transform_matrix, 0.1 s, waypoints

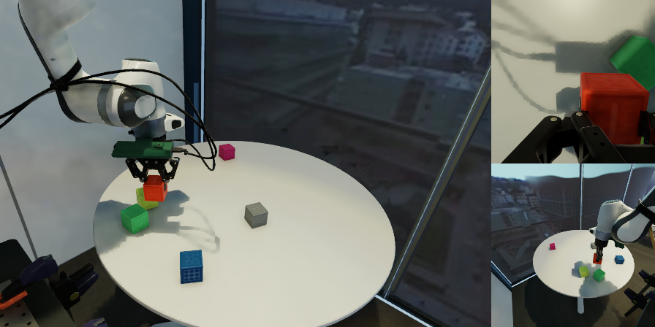R 500 137 126, 2 1 -100, -68 74 -1, 45. Camera 123 -460 578, 70 54 -47, 64 -77 8
matrix: -0.737 -0.676 0.019 0.500 -0.676 0.737 0.005 0.137 -0.018 -0.009 -1.000 0.126; gripper: 0.045

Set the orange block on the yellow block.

matrix: -0.735 -0.678 -0.002 0.512 -0.678 0.735 0.004 0.193 -0.001 0.005 -1.000 0.121; gripper: 0.005
